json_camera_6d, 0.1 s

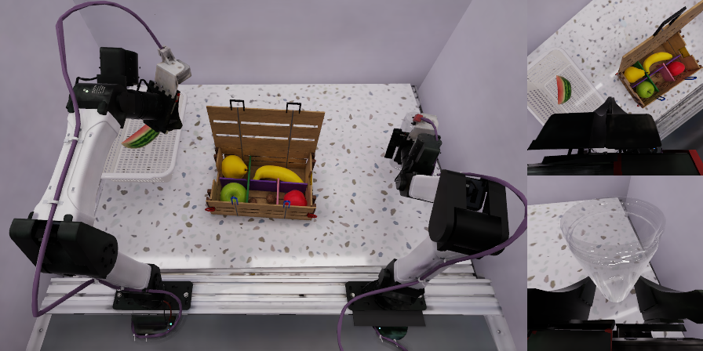R 443 -90 935, 31 -60 74, 95 20 -23, 71. L -211 -132 745, 44 -14 89, 79 53 -31, 0. Camera 850, 0 -50 -87
{"right": {"position": [0.443, -0.090, 0.935], "rotation": [0.010, -0.778, -0.628, 0.952, 0.199, -0.232], "gripper": 0.071}, "left": {"position": [-0.211, -0.132, 0.745], "rotation": [0.428, -0.837, -0.341, 0.792, 0.529, -0.306], "gripper": 0.000}}

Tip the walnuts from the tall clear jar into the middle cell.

{"right": {"position": [0.465, -0.145, 0.928], "rotation": [0.041, -0.608, -0.793, 0.947, 0.278, -0.164], "gripper": 0.055}, "left": {"position": [-0.211, -0.133, 0.745], "rotation": [0.428, -0.837, -0.340, 0.792, 0.529, -0.306], "gripper": 0.000}}
